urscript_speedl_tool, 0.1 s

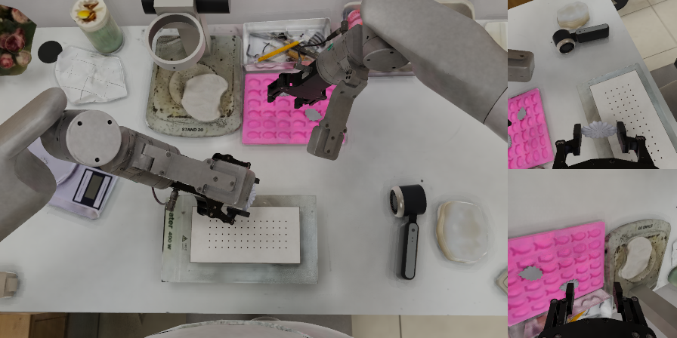R 32 763 317, -46 89 1, -89 -46 4, 47. L -39 661 124, 66 74 -11, -28 10 -96, 44. Camera 878, -3 97 24, 100 4 0

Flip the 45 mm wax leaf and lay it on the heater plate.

speedl(in_tool([-0.104, -0.029, 0.094, 0.70, 0.02, 0.04]), a=5) # right
rq_move(81) # right
speedl(in_tool([-0.015, 0.039, 0.018, -0.17, -0.71, 0.16]), a=5) # left
rq_move(121) # left
